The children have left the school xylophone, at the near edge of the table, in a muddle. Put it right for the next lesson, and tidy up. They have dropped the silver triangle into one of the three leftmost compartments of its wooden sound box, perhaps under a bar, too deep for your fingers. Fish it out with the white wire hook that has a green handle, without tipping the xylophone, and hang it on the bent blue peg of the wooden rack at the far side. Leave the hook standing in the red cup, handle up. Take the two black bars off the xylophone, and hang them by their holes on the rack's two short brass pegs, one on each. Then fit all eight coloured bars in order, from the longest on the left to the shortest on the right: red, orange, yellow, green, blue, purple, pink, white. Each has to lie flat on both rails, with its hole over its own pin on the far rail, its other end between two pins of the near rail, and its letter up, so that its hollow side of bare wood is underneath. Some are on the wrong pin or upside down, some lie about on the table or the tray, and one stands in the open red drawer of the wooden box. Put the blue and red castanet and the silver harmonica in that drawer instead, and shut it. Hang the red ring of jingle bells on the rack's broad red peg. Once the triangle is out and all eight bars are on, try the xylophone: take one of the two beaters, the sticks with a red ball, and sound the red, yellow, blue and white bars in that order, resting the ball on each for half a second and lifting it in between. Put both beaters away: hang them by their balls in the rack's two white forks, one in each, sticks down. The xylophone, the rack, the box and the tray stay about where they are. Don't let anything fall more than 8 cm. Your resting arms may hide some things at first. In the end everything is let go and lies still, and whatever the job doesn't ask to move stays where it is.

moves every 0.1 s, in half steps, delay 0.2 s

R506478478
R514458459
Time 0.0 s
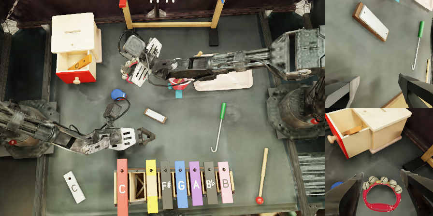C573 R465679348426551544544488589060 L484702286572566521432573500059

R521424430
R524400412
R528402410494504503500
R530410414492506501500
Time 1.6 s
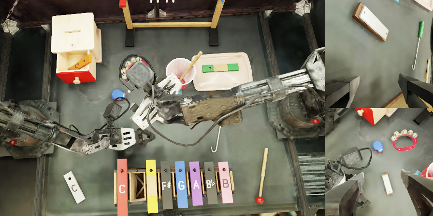C573 R481656305449576539565504576060 L484702286572566521432573500059

R516490433469524489500
R516490433471524487500
R516490433471524487500
R516490433469524487500
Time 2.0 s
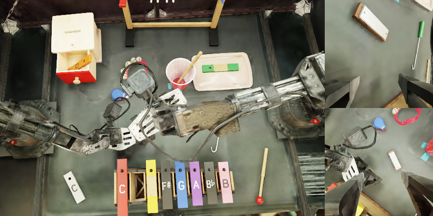C573 R485657294462587531576511564060 L484702286572566521432573500059

R516492433469524487500
R516490433469524487500
R518490433471524487500
R518490431471524487500
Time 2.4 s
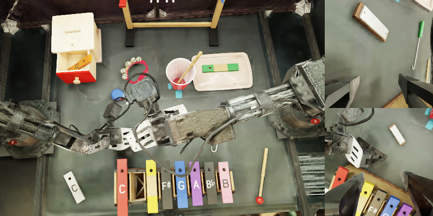C573 R489657282475595519586513550060 L484702286572566521432573500059

R518490431469522487500
R518490431469522487500
R520488434469524487500
R518490431469522487500
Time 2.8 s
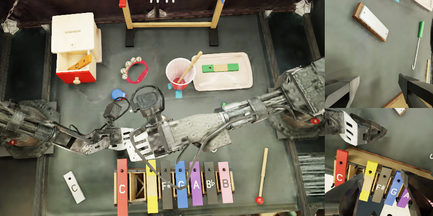C573 R493657271486599505593512534060 L484702286572566521432573500059

R510490453479514492500
R510488459482512494500
R510488461482514494500
R510490459482514494500
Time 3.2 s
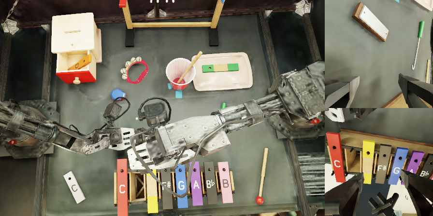C573 R496657261494599490597508521060 L484702286572566521432573500059

R507490469486510497500
R504490474488508497500
R504490476490508497500
R504492478490508497500
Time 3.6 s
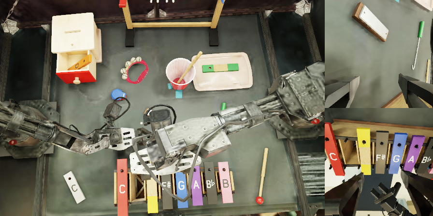C573 R498656256498598482599505514060 L484702286572566521432573500059

R504490478490506499500
R504490478490506499500
R504492478490506497500
R505494484494506497500
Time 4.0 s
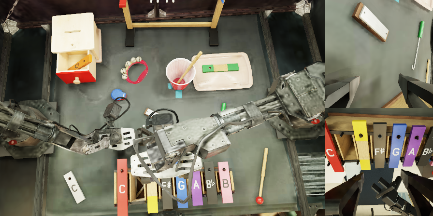C573 R499656252499597477599503510060 L484702286572566521432573500059

R503496490
R503496494
R502496496
R502496498
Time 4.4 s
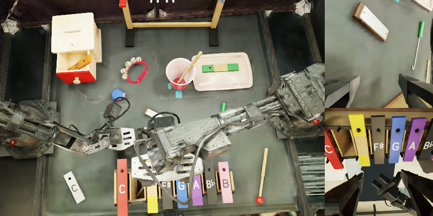C573 R499655250500597474600502507060 L484702286572566521432573500059

R502496498
R500496498
hold
hold
hold
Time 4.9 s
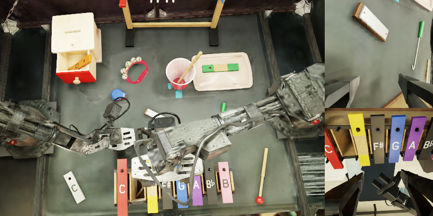C573 R499655250500597474600502507060 L484702286572566521432573500059

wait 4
R498518496508500501493
R499542494518500502493
R499564492526500500488
R501576490530498499492
R500558498522500498500
R500550500518500498492
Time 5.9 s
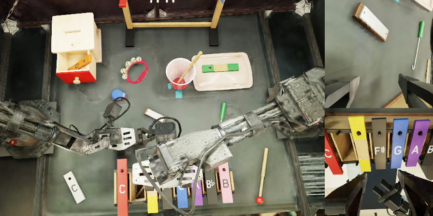C573 R499661249498599483600503507049 L484702286572566521432573500059

R498548504518502498492
R500552502518500498495
R502542498514498497500
R502536500510500497500
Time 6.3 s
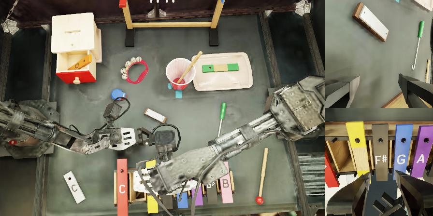C573 R499668248498600494600503506040 L484702286572566521432573500059

R501534506506500499500
R501532506
R502528504
R502524504
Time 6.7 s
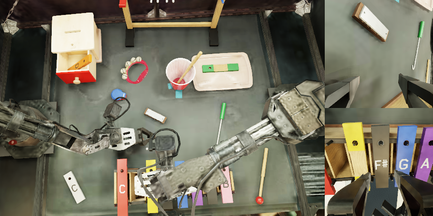C573 R499673247498600498600503507039 L484702286572566521432573500059

R502524504
R501520506
R504514504
R504510504
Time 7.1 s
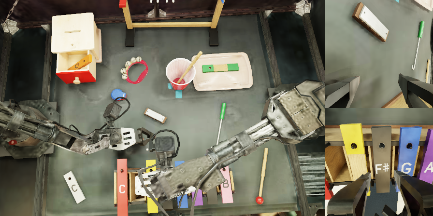C573 R498676247497600498600503507039 L484702286572566521432573500059

R503508506
R504508504
R501508506
R502504502
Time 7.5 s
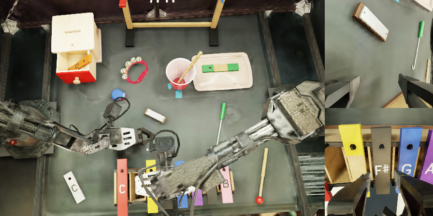C573 R499677247498600498600502507039 L484702286572566521432573500059

R502504502
hold
hold
hold
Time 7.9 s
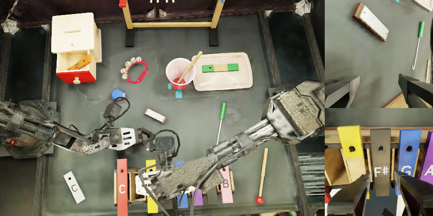C573 R499677248498600499600502507039 L484702286572566521432573500059

hold
R500504498502500498500
R500510498
R498516498
R498516498
R498518500
R498520500
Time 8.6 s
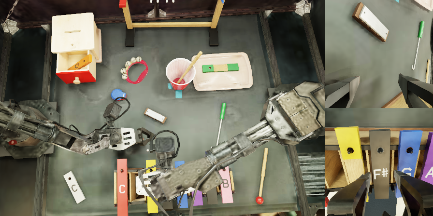C573 R499679248499600500600501507039 L484702286572566521432573500059

R500516500
R500510500
R500506500
R500506500
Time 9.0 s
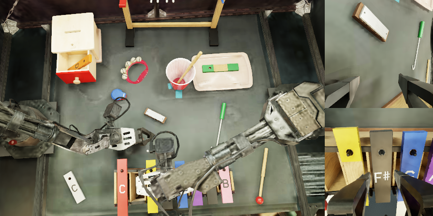C573 R499681248498600500600502507039 L484702286572566521432573500059

R500504502
hold
R500504500
hold
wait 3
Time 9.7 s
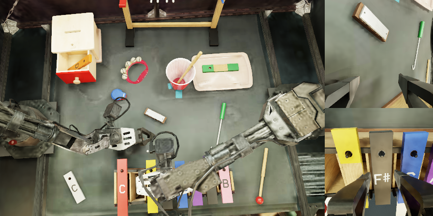C573 R499682248499600500600501507039 L484702286572566521432573500059

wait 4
R500498500500500502461
R500498500500500500461
R500498500500500500475
R502500500500500500475
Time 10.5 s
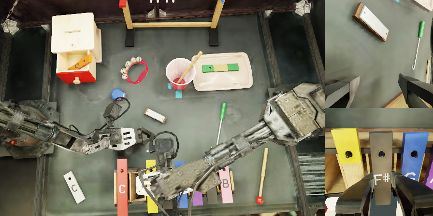C573 R499682248499600500600501507026 L484702286572566521432573500059

R500500500500500500475
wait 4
R498492498
R496484498
R494476497
R496476498
R498464500
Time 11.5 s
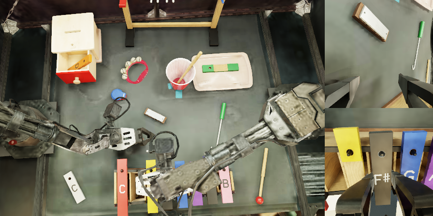C573 R499680248499600501600501507026 L484702286572566521432573500059

R500454500
R503444516
R503436532
R505438557
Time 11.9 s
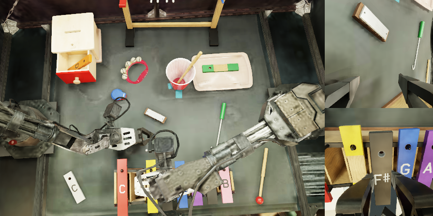C573 R499675248500600501600500507026 L484702286572566521432573500059

R503444577
R504458591
R505472571
R508476569
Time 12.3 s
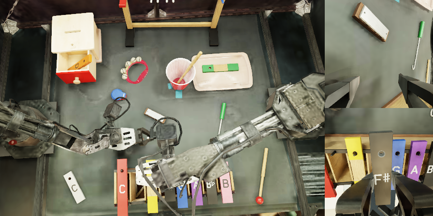C573 R500667256499600501600500508026 L484702286572566521432573500059

R511476573502500500490
R510472583
R505478571504502500490
R507484573510502501490
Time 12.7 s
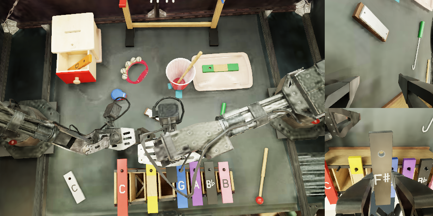C573 R502663267499600501600501508026 L484702286572566521432573500059

R513486578514500501490
R514484588518500502490
R509486573514502501490
R508492569518502500490
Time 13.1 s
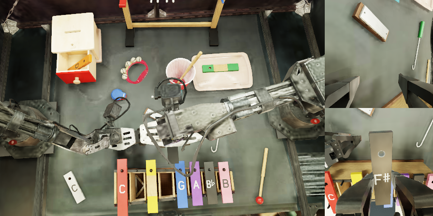C573 R503661279498600507600501507026 L484702286572566521432573500059

R510494569522500500490
R511496577528500499490
R511494581532500501490
R511496581532502501490
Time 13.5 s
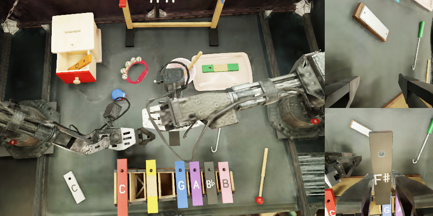C573 R504660291498598519600501507026 L484702286572566521432573500059

R511496581532502501490
R510496583532502499490
R510498583534502499490
R510496583534500501490
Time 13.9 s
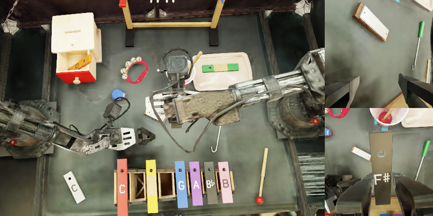C573 R505659303497593537600500506026 L484702286572566521432573500059

R512496583532500501490
R513494582532502501490
R513494582534502499490
R511496581534502501490
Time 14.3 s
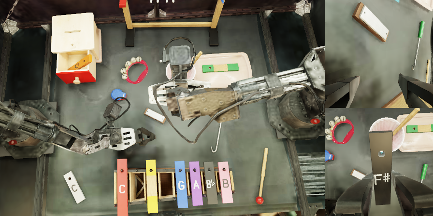C573 R506659316496584554600500507026 L484702286572566521432573500059

R511496581534502501490
R513496582534504501490
R513496582534504501490
R512494583534504499490
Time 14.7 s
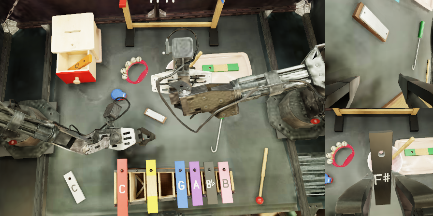C573 R508659328496572569600500506026 L484702286572566521432573500059

R513494582534502499490
R513494582532502499490
R513494580532502499490
R515494580534502501490
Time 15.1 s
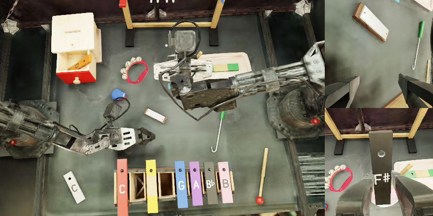C573 R509658341496557582600500505026 L484702286572566521432573500059

R515498580534502499490
R513498580534502499490
R513500580534502497490
R513504578535502495490
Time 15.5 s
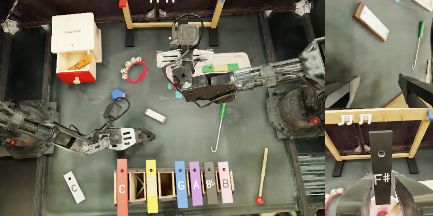C573 R510657353496541591600501504026 L484702286572566521432573500059

R511504577535502495490
R513506576532502497490
R511506575533502495490
R513508576533502495490
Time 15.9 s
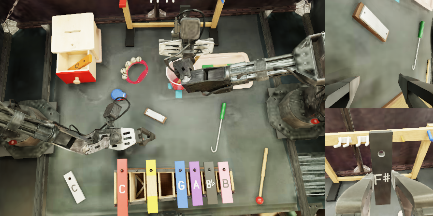C573 R512656366496522597600502503026 L484702286572566521432573500059

R513510572533502495490
R512510549522502496490
R507524529513502495490
R506536517507502495490
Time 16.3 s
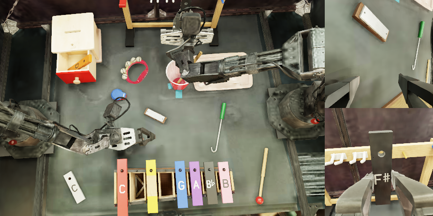C573 R513656378497505600600502503026 L484702286572566521432573500059

R507542511505502494490
R507536509
R509524511
R508518517
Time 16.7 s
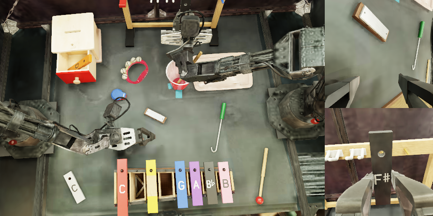C573 R513661380497501600600501503026 L484702286572566521432573500059

R510516521
R510516523
R508516523
R506516523
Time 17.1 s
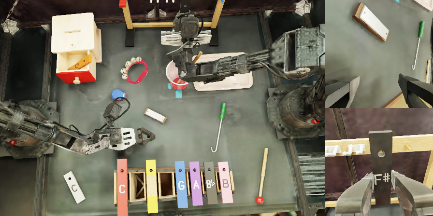C573 R513663381497500600600501503026 L484702286572566521432573500059

R506514519
R507510515
R505506511
R505506509
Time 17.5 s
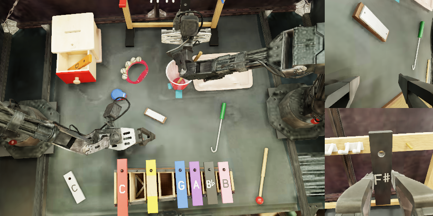C573 R513665383497500600600500503026 L484702286572566521432573500059

R505504509
R505504509
R505504507
R504502504
hold
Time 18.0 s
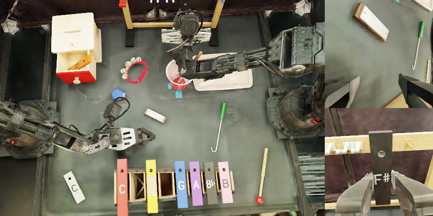C573 R513665384498500600600500502026 L484702286572566521432573500059

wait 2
R502500502
R504500504
R505500507
R507502507
R505500507
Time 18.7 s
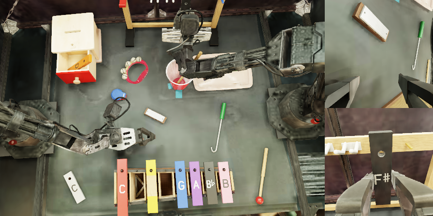C573 R514665385498500600600499502026 L484702286572566521432573500059

R503500506
R501498508
R501498510
R503500512
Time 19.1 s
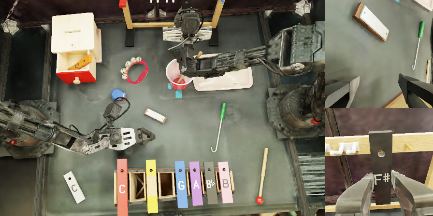C573 R514665386498500600600499502026 L484702286572566521432573500059

R501498512
R503498512
R503498514
R503498514
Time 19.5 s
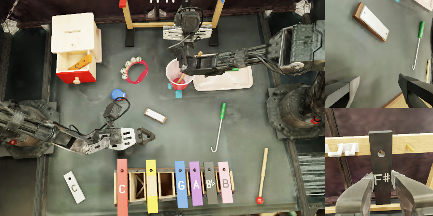C573 R514665388498500600600499502026 L484702286572566521432573500059

R503498516
R501498516
R499496516
R499496516
